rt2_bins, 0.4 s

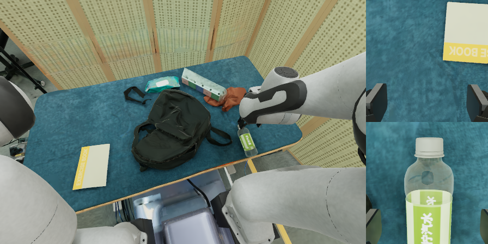R 294 -399 115, -1 1 -100, -9 -100 -1, 75. L 495 506 288, -2 -43 -90, -100 6 0, 62. Camera 0 8 808, 50 -14 -86, -27 -96 0

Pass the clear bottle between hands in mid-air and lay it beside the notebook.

0 129 129 81 127 127 129 0 128 128 128 128 128 128 69
